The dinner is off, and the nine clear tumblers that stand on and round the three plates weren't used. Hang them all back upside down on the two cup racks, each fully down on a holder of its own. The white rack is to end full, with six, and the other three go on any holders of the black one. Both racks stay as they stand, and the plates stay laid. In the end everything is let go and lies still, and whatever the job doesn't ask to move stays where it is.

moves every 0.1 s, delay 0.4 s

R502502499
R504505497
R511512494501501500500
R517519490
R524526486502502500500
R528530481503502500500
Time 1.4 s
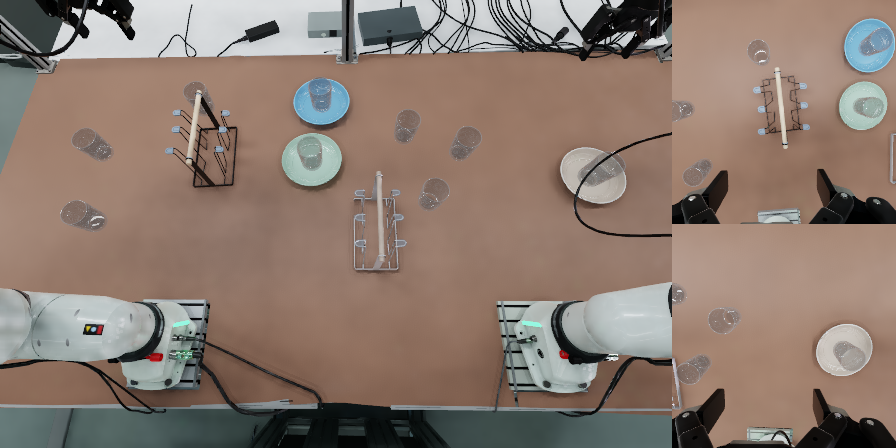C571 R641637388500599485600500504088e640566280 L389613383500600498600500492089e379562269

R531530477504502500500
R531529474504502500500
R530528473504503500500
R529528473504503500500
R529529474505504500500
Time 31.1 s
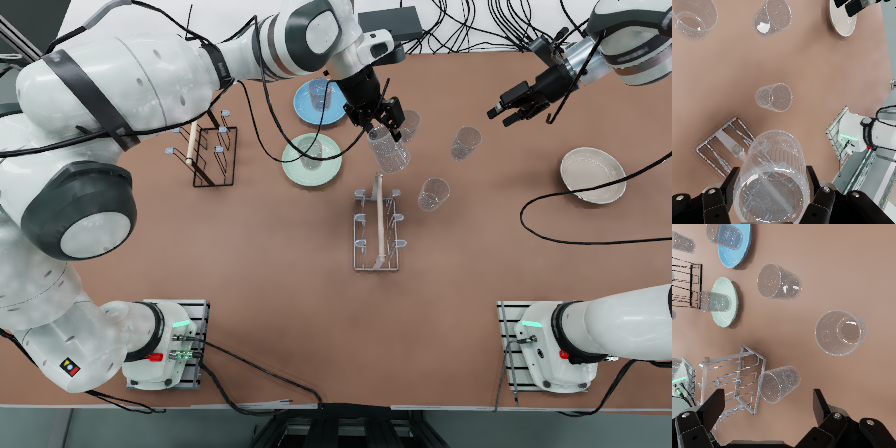C571 R599676378444582488579558520088e638566280 L525658353541585468568448448069e414582291

R506544505504500476500 L477507476515516514490
R504543504504500477500 L477510475514515512490
R503539504503501480500 L479510477512514510490
R503535504503501484500 L481509480511512507490
R503530505502502488500 L484509485509510505490
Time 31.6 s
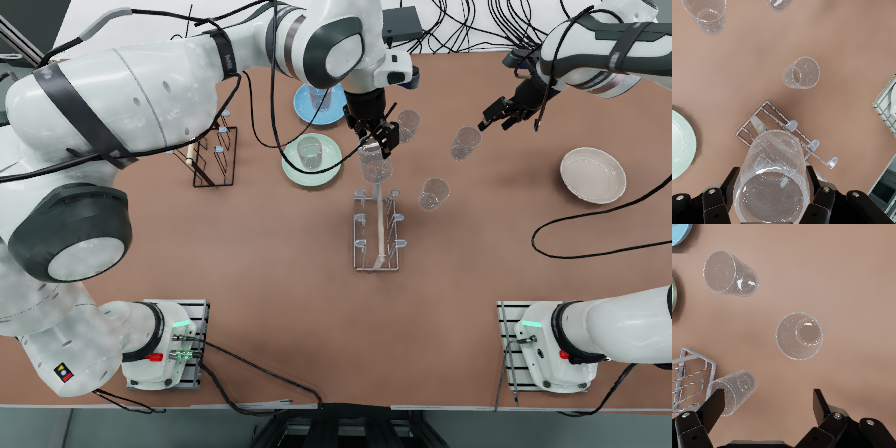C571 R602688380472596494592529527088e635566280 L519661348516597481564475427069e416580285

R504526505501502491500 L487508488507508503490
R504523505501502492500 L489507489505506502490
R504521505501502493500 L491506490504505502490
R504520504501502493500 L492505491504505501490
R503520503500502494500 L493504491504505501490
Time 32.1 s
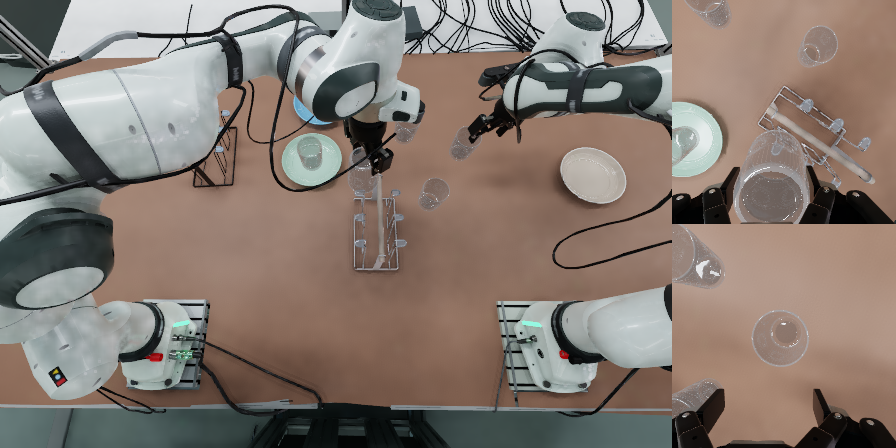C571 R602698380491600499595509529088e632567283 L514665343503600494556493417069e416577280

R503520503500502494500 L494504491504505501490
R503517504500502496500 L494502491503504500490
R504515504500503497500 L496500491502503500490
R505512504500503497500 L496499492
R505511504499503497500 L496498493
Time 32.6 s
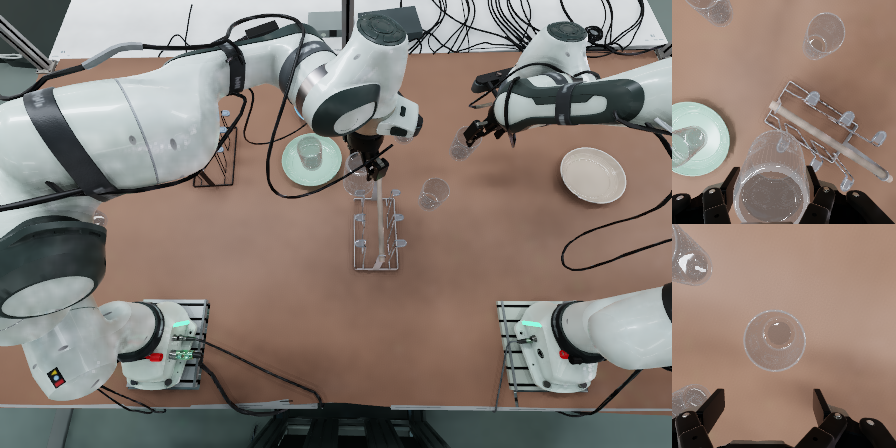C571 R602701380497600500595503530088e631568285 L512668342499600498553499415069e415576278

R504510503499502498500 L497497494
R504510503499502498500 L497497494
R503510503 L497497494
R502507504 L497498496
R500504504 L498499498
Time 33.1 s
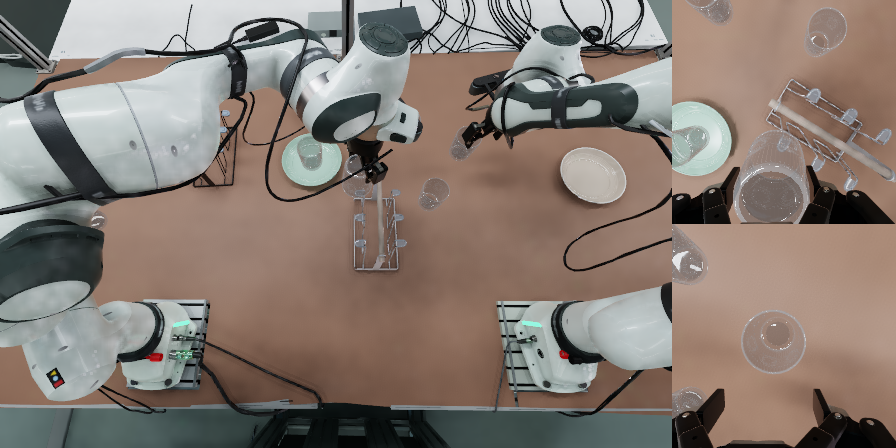C571 R602703380499600501596501529088e630569286 L511669341498600500552501414069e415575277

R499500504
R499498504
R499497503 L501501502
R500498501 L502501501
L502501501
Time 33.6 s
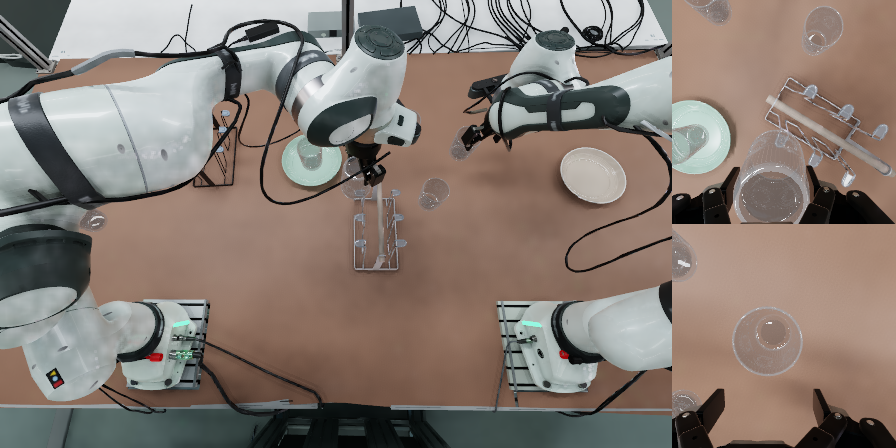C571 R603706380500600500596500528088e630570288 L510668339499600501551501414069e413574276

R501500498 L502501501
R501500497 L502501501
R501500497 L502501501
R501500498 L502501501
L502501501
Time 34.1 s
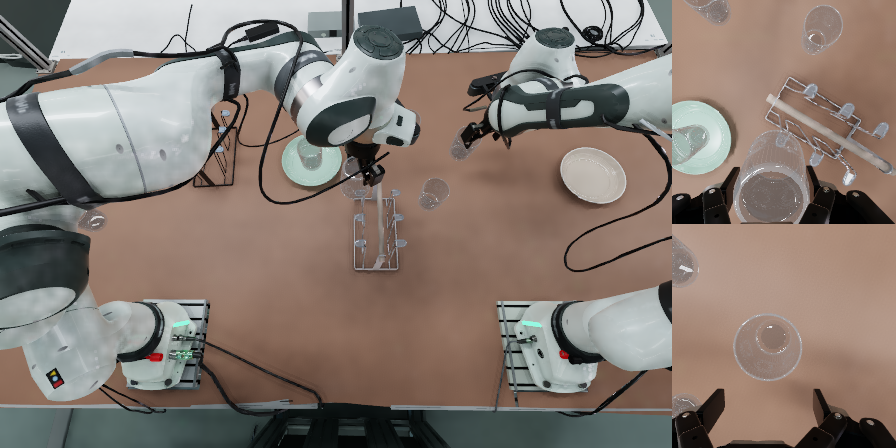C571 R603705382500600501596500528088e630570288 L510668340499600501550501414069e413574276

L502501501
L502501501
L502501501
L502501501
L502501501
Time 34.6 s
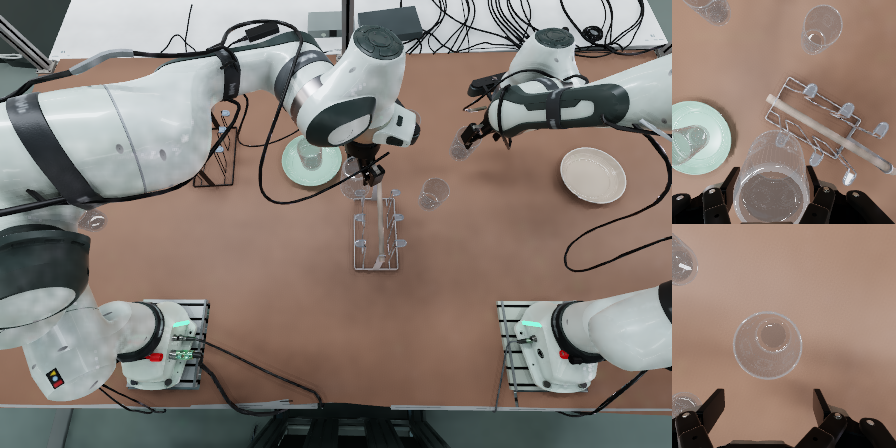C571 R603705381500600500596500528088e630570288 L510668340499600501550501413069e413574276

L502501501
L502500501
L502499501
hold
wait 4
R498503501 L501505500
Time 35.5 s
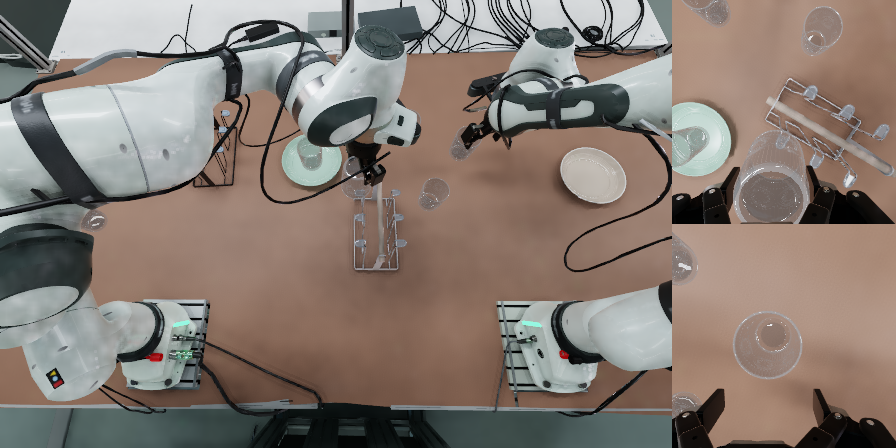C571 R603705381500600500596500528088e630570288 L511668340499600501550501413069e414574276

R496507501 L504510501
R496514505 L504516502
R495521508 L505520502
R492527516 L505525503
R490531523 L504528503
R489530528 L503534502
R489528530 L502538502
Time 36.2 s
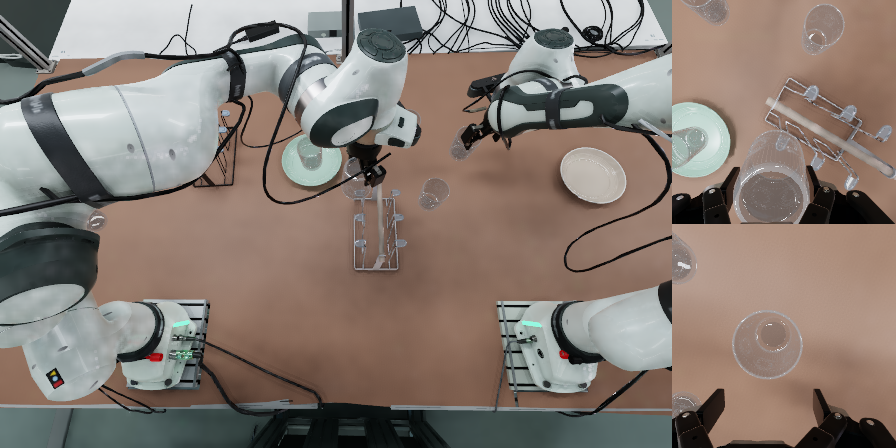C571 R603706381501600499596500528088e629571289 L511671340499600500550501413069e415575277

R489522527 L500540502
R490516524 L498541501
R492510517 L497538501
R494506511 L497535501
R495504507 L497528501
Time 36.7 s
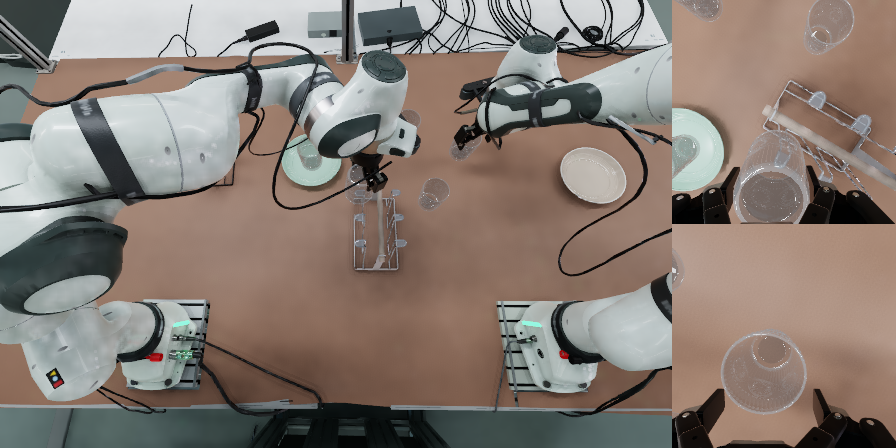C571 R601714387501600498596500528088e627575297 L513682342499600500550501413069e419578279

R496503504 L496523501
R496503503 L496514500
R497503502 L495507499
R498502501501500500494 L495502499
R499501501501501500494 L495499499
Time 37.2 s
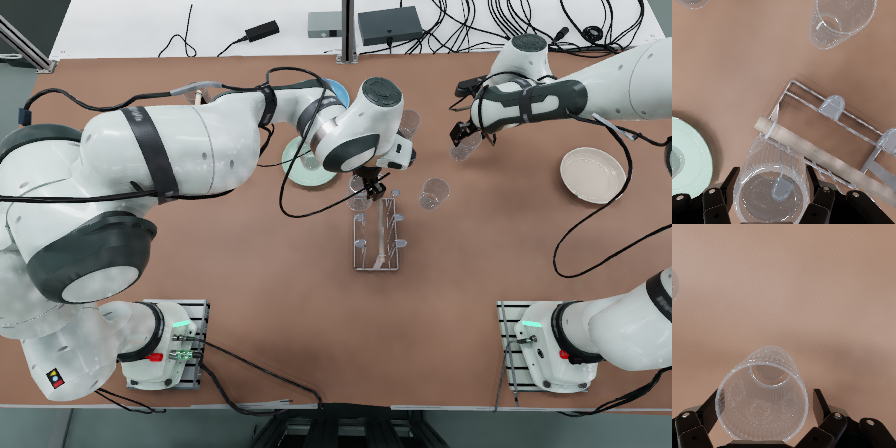C571 R600717391501600499596500528088e626579301 L514696342499600500550500413069e423583282

R499500500500501500489 L495499499
R500499500500501500495 L495499499
R500499500500500500482 L494499498502500499514
R500499500500500500485 L494498497501500500507
R500498500500500500460 L495497496501500500507
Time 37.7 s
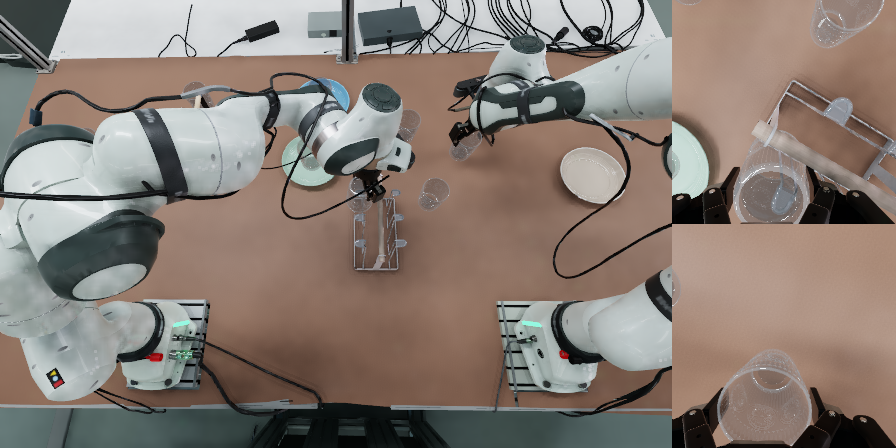C571 R599718392500600500596500528082e625579302 L515699343499600500550500413069e424584283

R500498500500500500460 L496495497
R500493499500500500460 L497491497
R500488499 L498488498
R496472498500501501490 L499475499499497500500
R493457497499501502490 L499463499497495500500
